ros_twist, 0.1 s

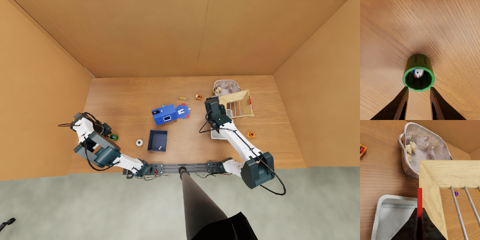R 368 -225 180, 68 -43 -59, -6 -84 54, 5. L 225 508 76, -2 -5 -100, 73 -68 2, 25. Camera 19 35 896, 35 -1 -94, -2 -100 0

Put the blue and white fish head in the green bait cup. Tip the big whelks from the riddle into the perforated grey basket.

right_twist: {linear: {x: -0.093, y: 0.035, z: -0.039}, angular: {x: 0.56, y: -0.41, z: 0.02}}
right_gripper: {position: 0.000}
left_twist: {linear: {x: 0.000, y: 0.000, z: 0.000}, angular: {x: 0.00, y: 0.00, z: 0.00}}
left_gripper: {position: 0.025}
